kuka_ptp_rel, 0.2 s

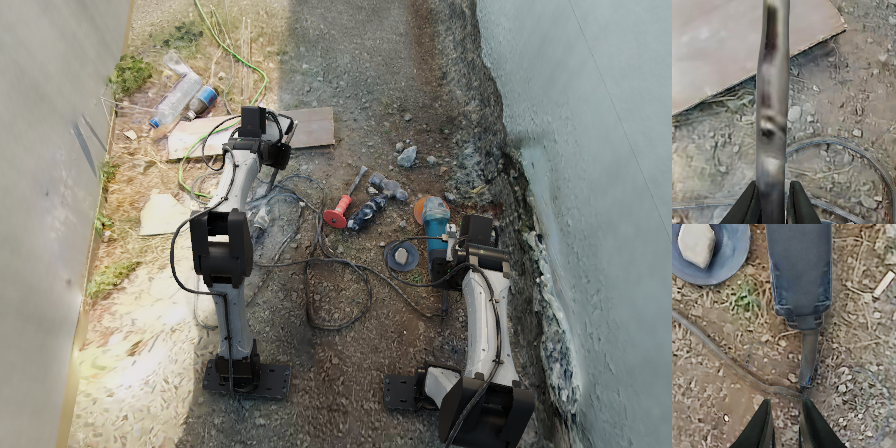R joints -7 69 57 -64 -2 -7, 235 -235 152, 25 0 -97, 0 -100 0, 15. L joints 3 122 106 -36 14 16, 561 197 155, 61 -21 -76, -31 -95 1, 15. Camera -105 0 1001, 48 3 -88, 8 -100 1

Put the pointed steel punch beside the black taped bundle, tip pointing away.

R: GRIP(14.8)
L: PTP_REL {A1 -6.11, A2 -0.84, A3 0.47, A4 -4.27, A5 -3.74, A6 -3.84}
L: GRIP(0.0)
